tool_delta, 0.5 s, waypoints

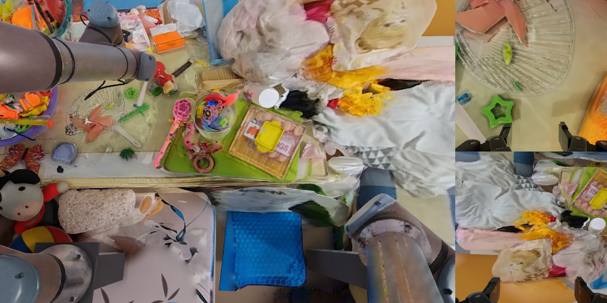R 482 324 296, 1 87 49, -100 2 -1, 87. L -395 897 597, -18 98 4, -67 -15 73, 58. Camera 958, 0 95 31, 100 0 0

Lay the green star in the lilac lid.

R500500500500500500501 L510450501509515548501
